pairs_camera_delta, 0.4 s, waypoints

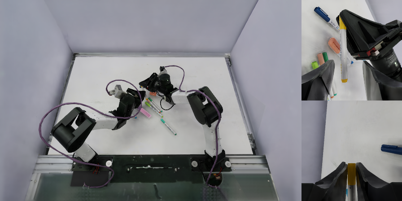R -48 -103 1057, -68 -43 59, 49 33 81, 11. L -57 -33 990, 21 -65 73, 48 -58 -66, 48. Camera 954, 1 -50 -87

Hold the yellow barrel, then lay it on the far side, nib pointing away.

R: position x=+0 y=-4 z=-2 rotation rx=+0.6 ry=-0.2 rz=+0.5 grip=-11 | L: position x=+20 y=+2 z=+20 rotation rx=-2.0 ry=-1.7 rz=-2.5 grip=-1
